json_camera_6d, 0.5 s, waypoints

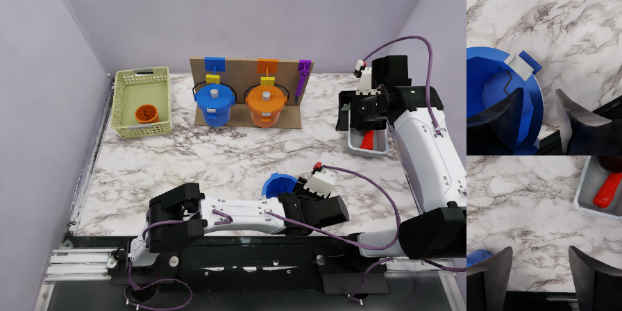R 333 -86 749, -2 -7 100, 100 -3 2, 66. L 211 130 781, 36 -31 88, 88 41 -22, 39. Camera 852, 0 -49 -87
{"right": {"position": [0.333, -0.086, 0.749], "rotation": [-0.032, -0.997, -0.072, 0.999, -0.034, 0.017], "gripper": 0.066}, "left": {"position": [0.211, 0.130, 0.781], "rotation": [0.296, -0.858, -0.419, 0.884, 0.412, -0.219], "gripper": 0.039}}

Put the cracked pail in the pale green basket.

{"right": {"position": [0.333, -0.086, 0.749], "rotation": [-0.032, -0.997, -0.072, 0.999, -0.034, 0.017], "gripper": 0.066}, "left": {"position": [0.210, 0.137, 0.793], "rotation": [0.301, -0.857, -0.418, 0.884, 0.415, -0.216], "gripper": 0.038}}
